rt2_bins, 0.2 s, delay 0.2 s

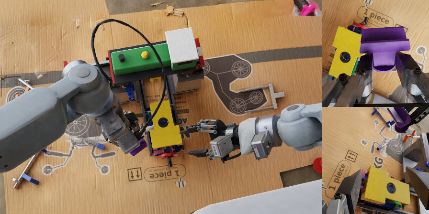R 268 -40 225, 17 81 -56, 87 15 48, 60. L 301 95 223, -24 -21 -95, -36 92 -12, 26. Camera 110 65 1206, 26 -6 -96, -22 -98 0

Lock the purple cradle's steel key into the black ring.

0 126 129 130 124 119 134 104 126 121 125 125 131 127 255
